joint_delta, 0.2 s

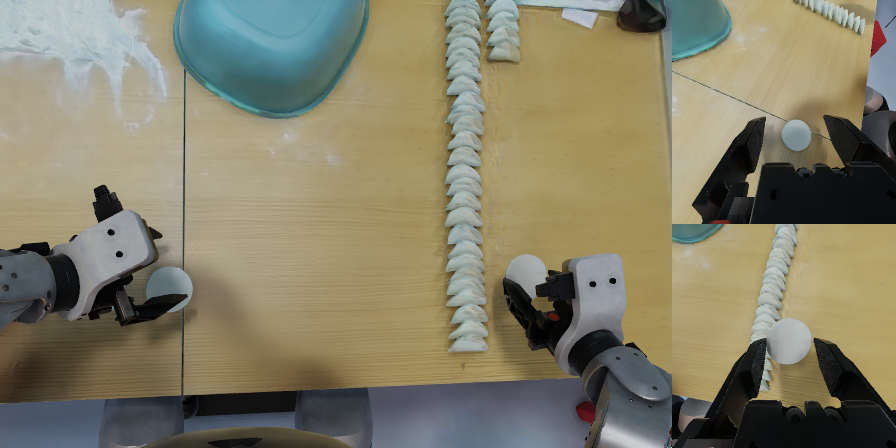R joints 26 -36 -44 -35 24 65 44, 164 -309 76, 62 12 -77, 13 -99 -5, 50. L joints -11 58 -18 -38 -37 53 -37, 187 69 63, 15 -69 -70, -91 -38 18, 64. Camera 147 -3 703, 13 -15 -98, -3 -99 15

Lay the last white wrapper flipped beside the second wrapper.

R496512504489508471512499 L479485516532470506478501
